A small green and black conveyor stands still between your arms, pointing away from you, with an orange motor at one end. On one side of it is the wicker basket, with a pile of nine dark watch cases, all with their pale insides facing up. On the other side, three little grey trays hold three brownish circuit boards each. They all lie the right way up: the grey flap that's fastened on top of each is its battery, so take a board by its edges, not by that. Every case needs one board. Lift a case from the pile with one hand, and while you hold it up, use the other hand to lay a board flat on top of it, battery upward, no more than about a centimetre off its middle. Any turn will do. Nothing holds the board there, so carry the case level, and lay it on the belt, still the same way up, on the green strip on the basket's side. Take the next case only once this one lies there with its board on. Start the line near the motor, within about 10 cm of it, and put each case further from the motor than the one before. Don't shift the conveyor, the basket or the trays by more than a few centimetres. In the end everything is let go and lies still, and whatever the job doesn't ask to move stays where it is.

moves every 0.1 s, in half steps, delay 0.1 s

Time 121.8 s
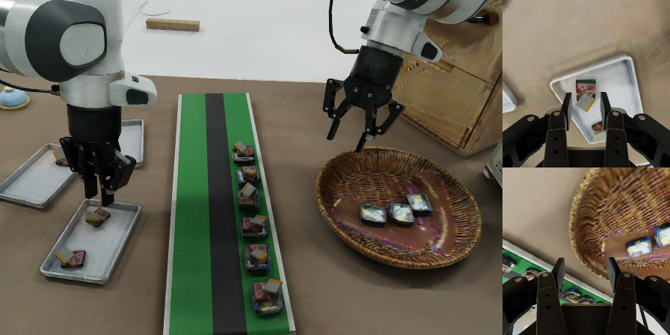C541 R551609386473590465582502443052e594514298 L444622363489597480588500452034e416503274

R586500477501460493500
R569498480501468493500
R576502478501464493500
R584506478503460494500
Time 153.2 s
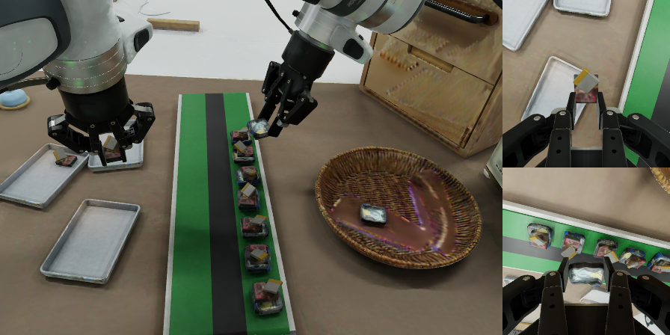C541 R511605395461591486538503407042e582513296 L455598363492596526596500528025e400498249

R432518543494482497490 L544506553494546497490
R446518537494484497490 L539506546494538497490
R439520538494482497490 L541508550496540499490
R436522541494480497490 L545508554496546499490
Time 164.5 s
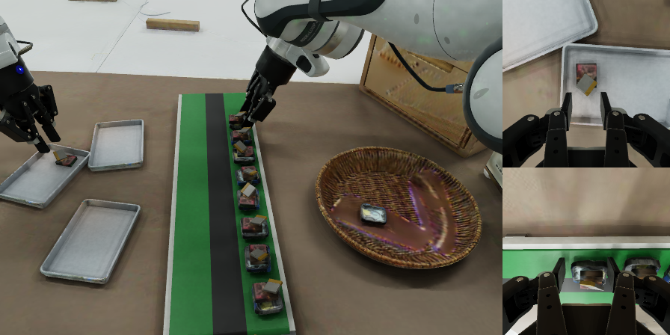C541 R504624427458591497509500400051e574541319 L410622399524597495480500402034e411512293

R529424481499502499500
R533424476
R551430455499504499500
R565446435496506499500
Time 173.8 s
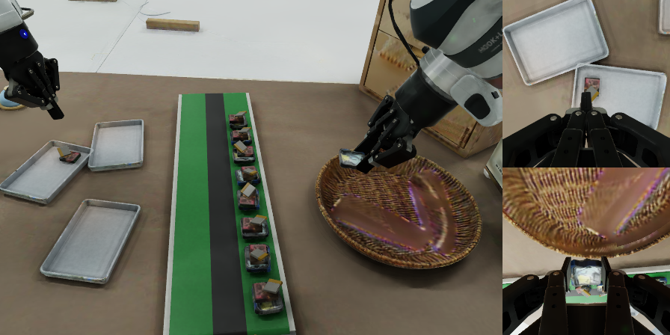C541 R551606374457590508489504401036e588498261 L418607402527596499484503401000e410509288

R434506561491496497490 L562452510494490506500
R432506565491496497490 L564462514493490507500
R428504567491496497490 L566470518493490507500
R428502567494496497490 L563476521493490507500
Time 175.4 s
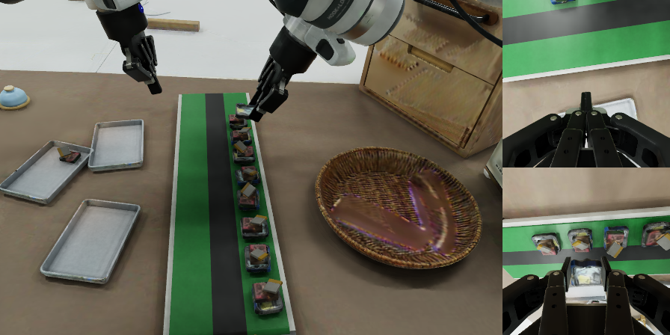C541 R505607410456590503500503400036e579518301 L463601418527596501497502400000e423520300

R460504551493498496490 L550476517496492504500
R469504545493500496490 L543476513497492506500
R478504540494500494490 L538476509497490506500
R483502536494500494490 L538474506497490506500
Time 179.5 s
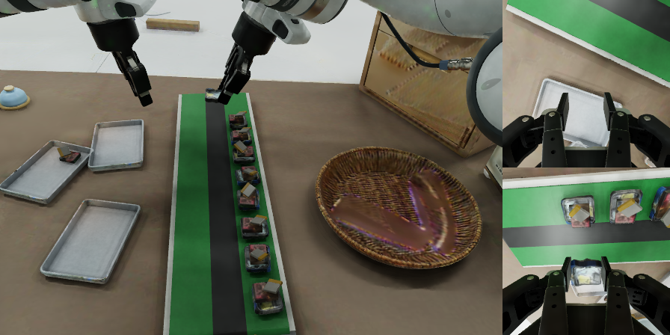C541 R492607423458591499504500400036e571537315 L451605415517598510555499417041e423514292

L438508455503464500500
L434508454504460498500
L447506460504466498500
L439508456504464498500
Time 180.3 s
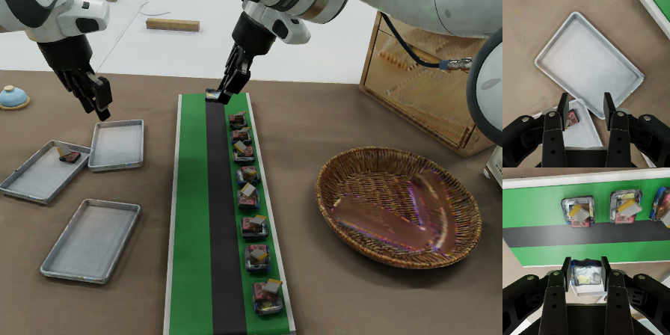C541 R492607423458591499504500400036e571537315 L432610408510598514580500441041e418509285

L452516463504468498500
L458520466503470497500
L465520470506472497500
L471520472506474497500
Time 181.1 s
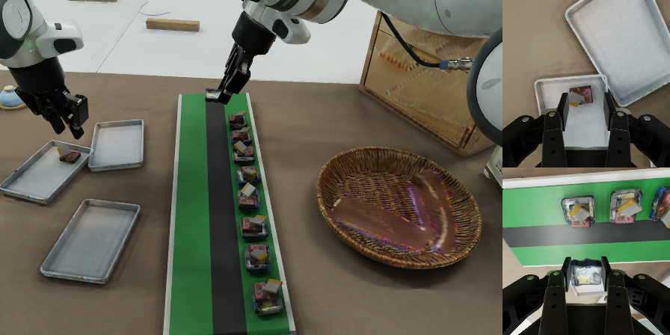C541 R492607423458591499504500400036e571537315 L419618402505599515594500465041e415507283

L494502486506488497500
L494504486506486497500
L494506486507486498500
L494506486506486500500
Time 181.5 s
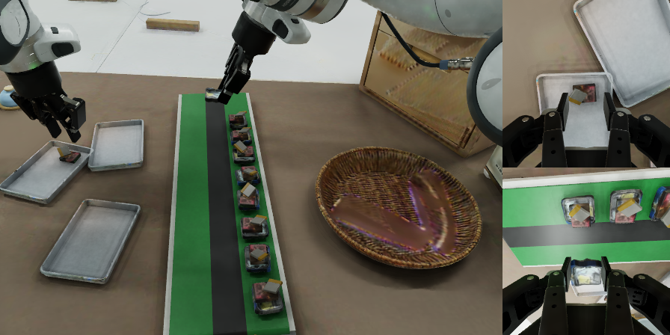C541 R492607423458591499504500400036e571537315 L417619402505599515596500471041e415507283

L495502487506490500500
L500498489504494498500
L503496491506496497500
L503494491506498497500
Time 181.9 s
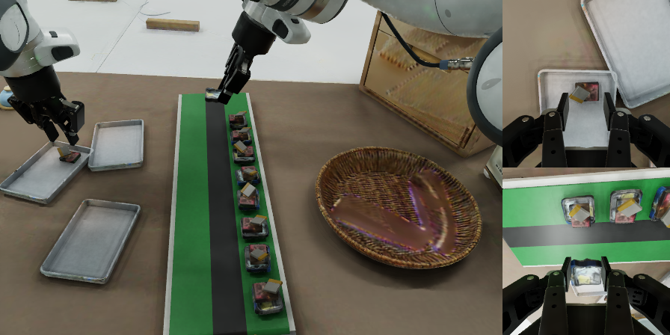C541 R492607423458591499504500400036e571537315 L416620401504599515597500475041e415507283

L504494493506498497500
L504494493506498497500
L504494493
L504494493
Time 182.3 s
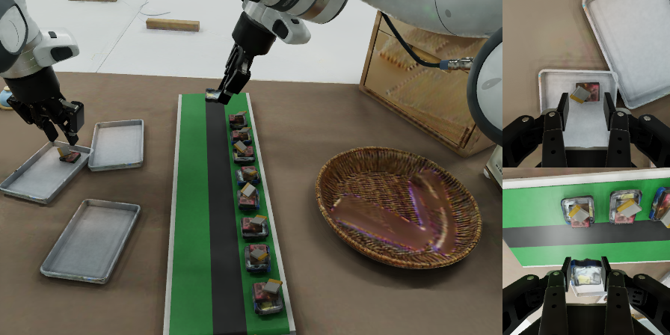C541 R492607423458591498504500400036e571537315 L416620401504599516597500475041e415506282

L503496494
L503498497
hold
hold
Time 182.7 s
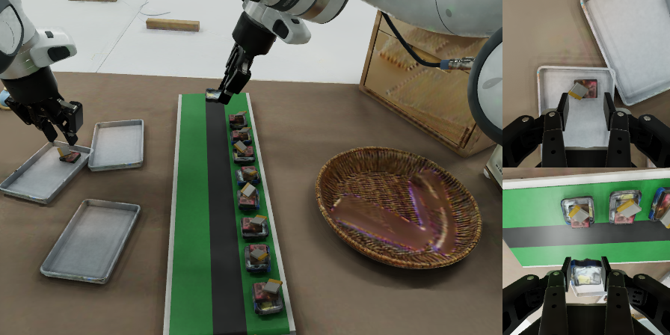C541 R492607423458591498504500400036e571537315 L416619400505598517597500475041e414506281

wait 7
L497506497
L494512489
L490518482
L488524475500502500500
L489528476
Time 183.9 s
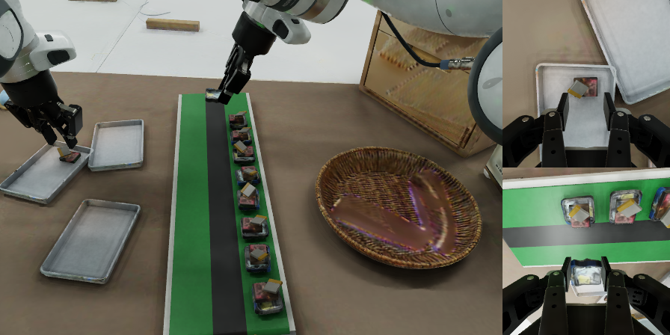C541 R492607423458591499504500400036e571537315 L416622398504598517597500476041e414506280

L491530480
L494520486
L497520494
L499518499500506500500
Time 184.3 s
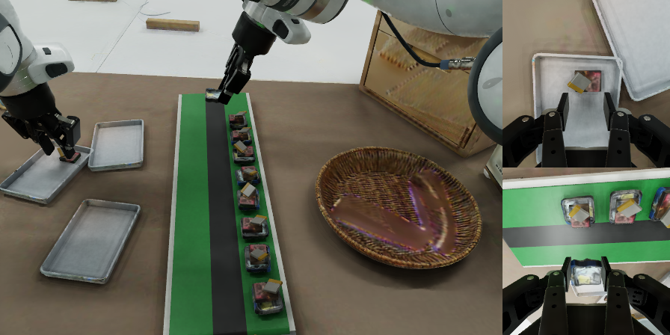C541 R492607423458591499504500400036e571537315 L415625396504598517597500477041e414506281

L500522503500508500500
L500520503500508500500
L502520504500506500500
L500522506500506500500
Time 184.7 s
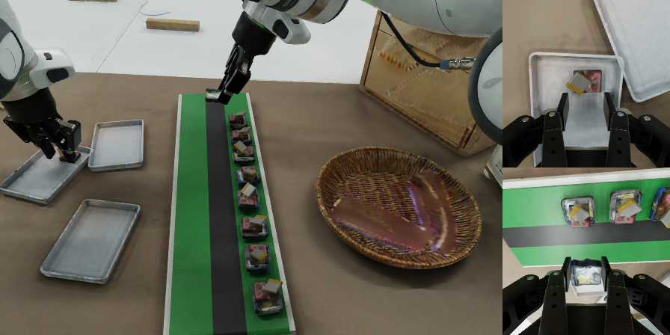C541 R492607423458591499504500400036e571537315 L415627396504599517597500477041e415506281

L500518506501506499500
L497516506501506499500
L497514506500506500500
L496512504500506500500
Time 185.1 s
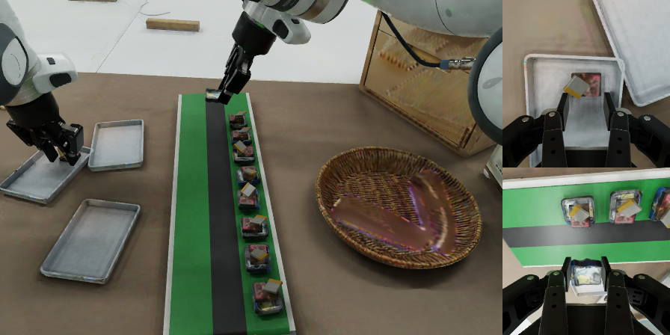C541 R492607423458591499504500400036e571537315 L415629396504598517597500477041e416507283

L496508504500506500500
L496506504500506500500
L496504504501506499500
L496504504501506499500
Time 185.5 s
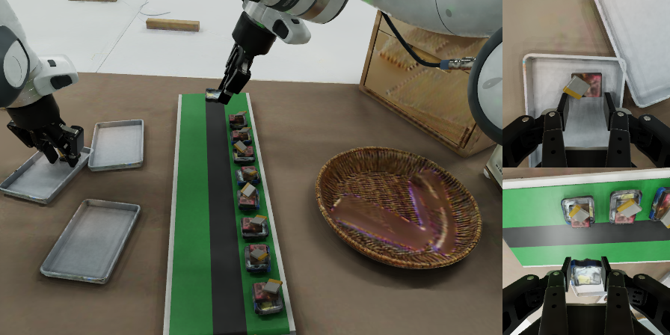C541 R492607423458591499504500400036e571537315 L415630396504598517597500476041e416507283

L497504503
L497504503
hold
hold
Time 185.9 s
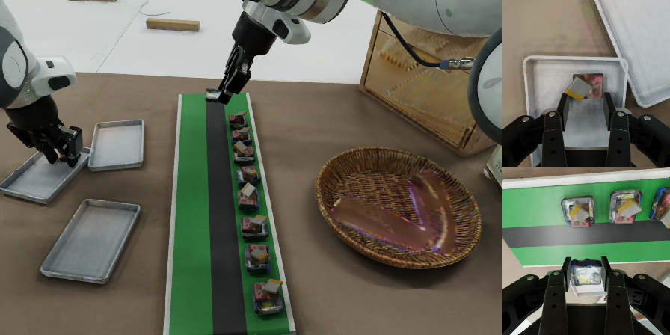C541 R492607423458591499504500400036e571537315 L415630396505598517597500474041e416507283

hold
hold
hold
L500498500500500500460
L500498500500500500460
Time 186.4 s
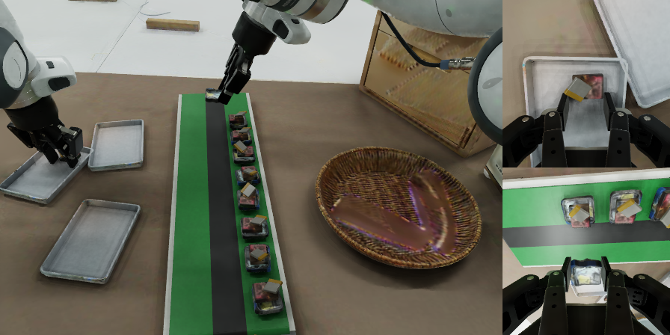C541 R492607423458591499504500400036e571537315 L415631397505598517597500474041e416507284

L500498500500500500460
L499500499499500501469
L499500499499500501469
L499500499499500501469
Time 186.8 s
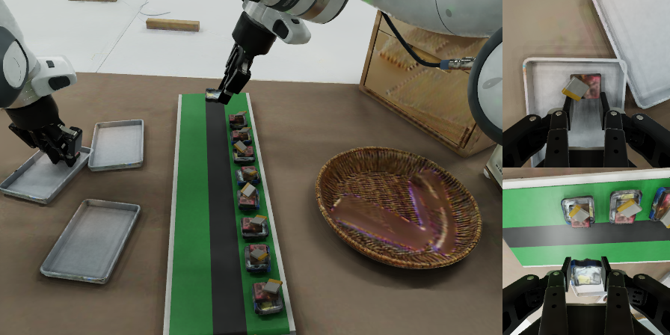C541 R492607423458591499504500400036e571537315 L415630397505598517597500474031e415507283

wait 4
L499486499
L499474499
L496468499499516501490
L494464494499532501490
L491466492499546499490
L487470488499552499490
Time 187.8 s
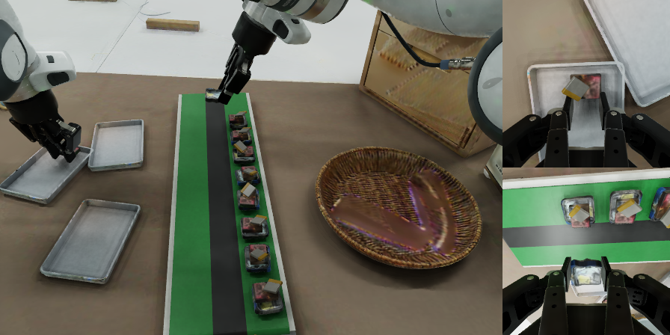C541 R492607423458591499504500400036e571537315 L414627398505598517593501462031e415507283

L488478486497556497490
L494482486498556496490
L498486487498556496490
L500488489497556494490
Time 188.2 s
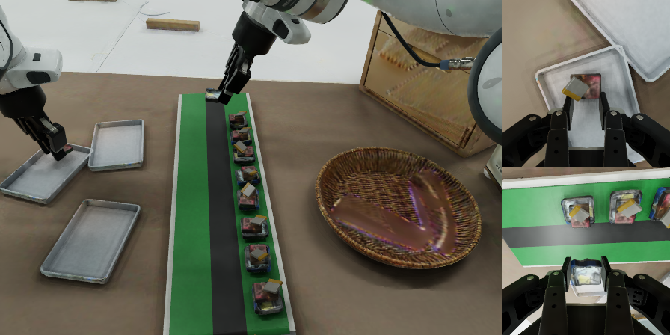C541 R492607423458591499504500400036e571537315 L411626397508599514578503438031e413507283

L500488489498558493490
L498490490498558493490
L497492492500556494490
L497494494498556496490
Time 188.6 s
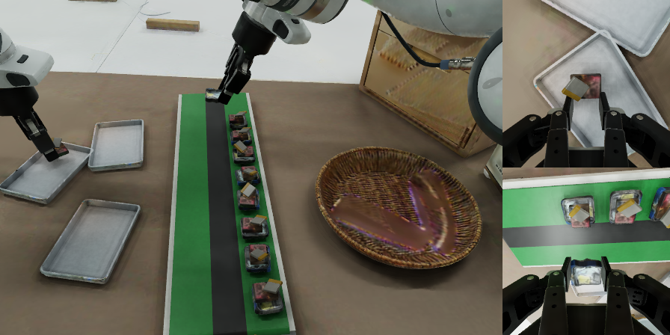C541 R492607423458591499504500400036e571537315 L409625396512599511560502420031e411507284

L500496497498556496490
L501500499497556494490
L501506501497556494490
L502510504497558494490
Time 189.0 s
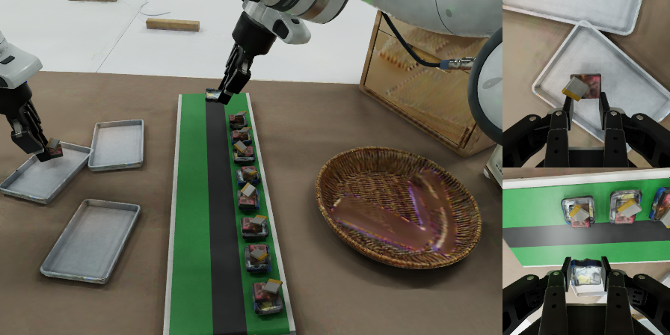C541 R492607423458591499504500400036e571537315 L408625395514599506532501405031e410507285

L503516506498558496490
L506518508498556496490
L507522507498540496490
L506522506498524496490
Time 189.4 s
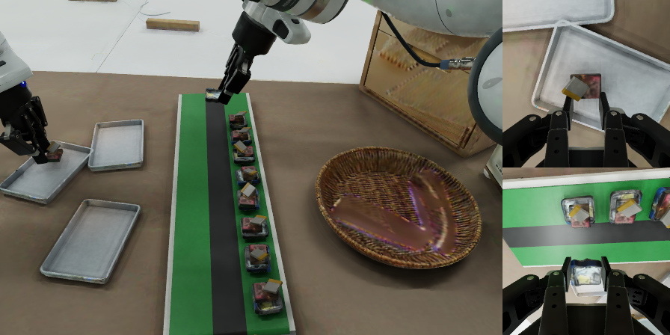C541 R492607423458591499504500400036e571537315 L407627396515599502505501400031e410509288

L506520503498512496490
L507516501498506496490
L509510503
L507504504
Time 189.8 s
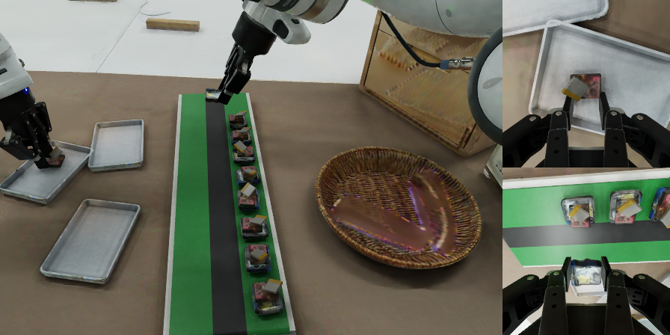C541 R492607423458591499504500400036e571537315 L407630396515599501500500400031e410510290

L507502504
L507500504
L507500504
L507500504
L504500501498500496514
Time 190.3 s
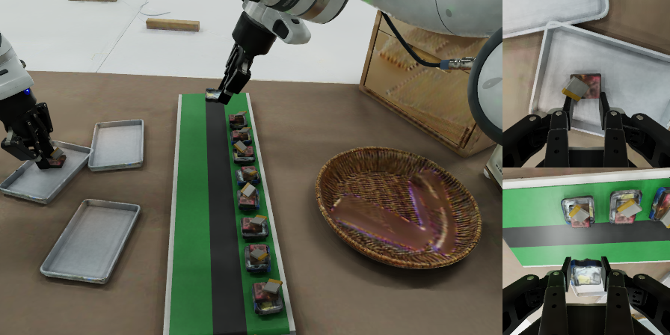C541 R492607423458591499504500400036e571537315 L408630396516599501500501400031e410510290

L503500500500500497511
L501500499499500499511
L501500499499500499508
hold
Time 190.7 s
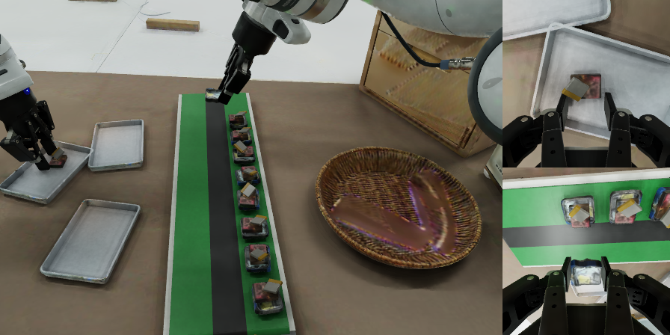C541 R492607423458591499504500400036e571537315 L408630397517599501500501400042e410511291

hold
hold
hold
hold
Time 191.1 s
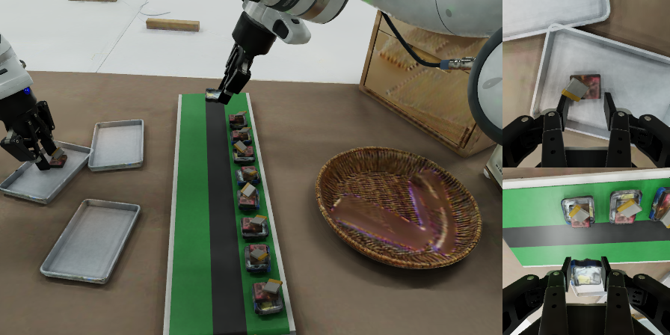C541 R492607423458591499504500400036e571537315 L408630396518598500500500400042e409511291

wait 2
L497486500
L496472499
L493456499
L490446496
L493450493500484500500
L494458492500466500500
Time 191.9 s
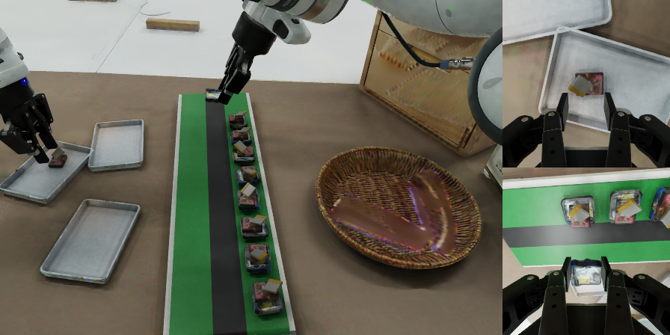C541 R492607423458591499504500400036e571537315 L408625398519598501501500400042e409510290

L497468489499452501500
L502476486499446501500
L507480484500442500500
L508482486501440501500
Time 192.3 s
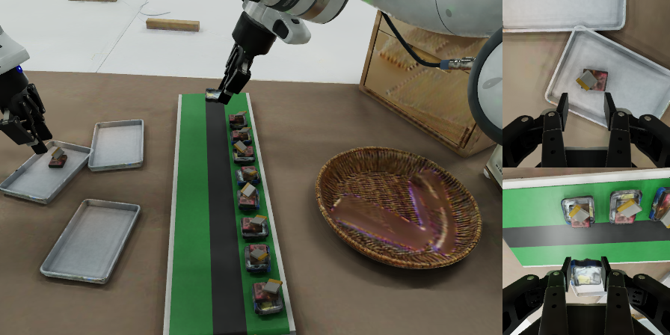C541 R492607423458591499504500400036e571537315 L407621399519598503523498403042e408509288

L510484487504438501500
L510486487504438501500
L511488486506438500500
L509492484506438500500
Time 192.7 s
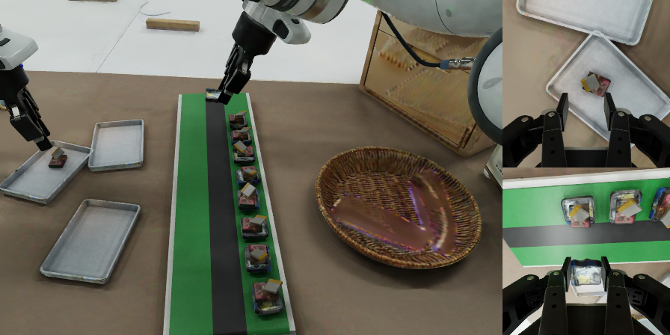C541 R492607423458591499504500400036e571537315 L408620399518598508550498413042e409507285

L509492484506438500500
L509494484506440500500
L508494486506440500500
L507494484507440501500
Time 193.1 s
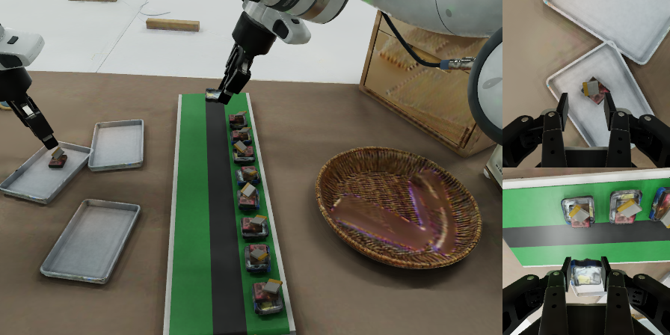C541 R492607423458591499504500400036e571537315 L410620399516598513572498431042e409506283

L505494486506440503500
L505492483506440503500
L504492484506440503500
L504490484507440504500
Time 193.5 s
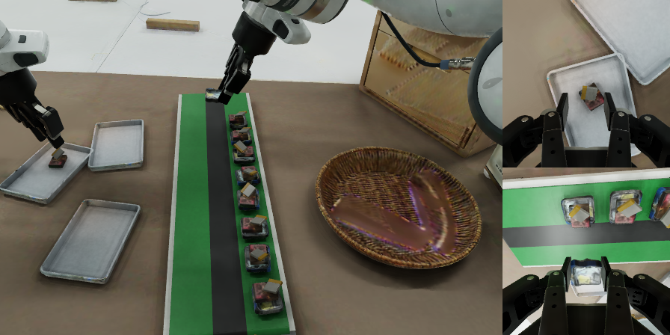C541 R492607423458591499504500400036e571537315 L411620400513598517587497451042e410506281

L504492484507440504500
L505490486507442504500
L507490484509442503500
L505490486509442503500
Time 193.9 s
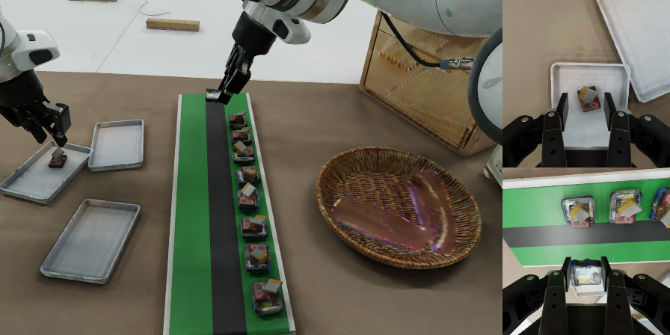C541 R492607423458591499504500400036e571537315 L412620400505598521598499482042e411505280

L505490486507458501500
L504490487507474501500
L501490487507486501500
L500490486506492503500
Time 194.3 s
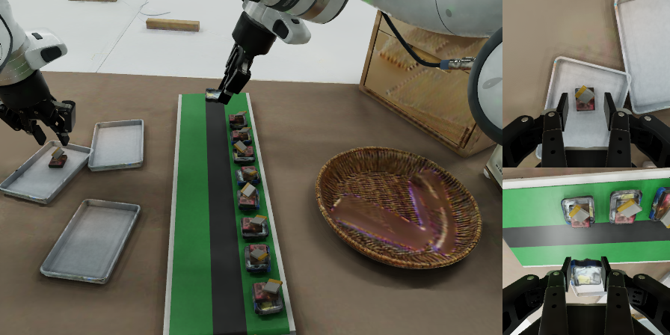C541 R492607423458591499504500400036e571537315 L412620400502598522600499498042e412505279

L501490487507494504500
L504490487507496504500
L505492489507498501500
L504494490
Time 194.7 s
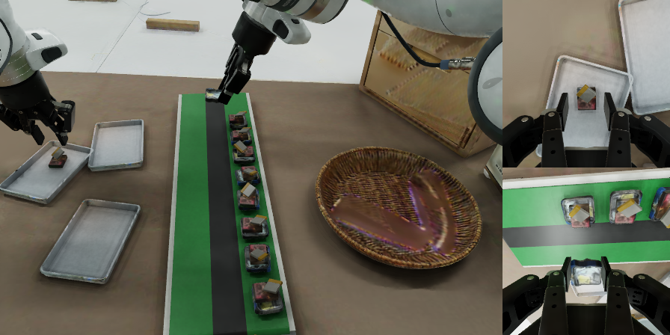C541 R492607423458591499504500400036e571537315 L412619399500597524600500499042e411504278

L498496493
L497498497
hold
L499502504
